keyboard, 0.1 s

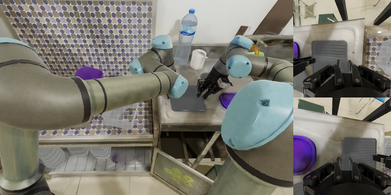R 304 601 576, -26 97 -1, -97 -26 -3, 36. L 143 599 570, 26 97 1, -97 26 -2, 35. Camera 773, 1 73 68, 100 -2 0

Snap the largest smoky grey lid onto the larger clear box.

R> r2 x1
